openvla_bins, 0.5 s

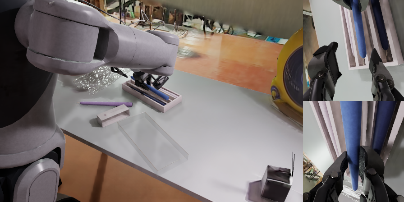R -20 -70 1162, 25 54 81, -66 71 -27, 17. L -107 -142 1202, 80 60 5, -60 80 7, 44. Camera 665, 0 -82 -57

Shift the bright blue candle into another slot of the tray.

129 127 125 122 133 122 0 117 117 126 128 128 128 94
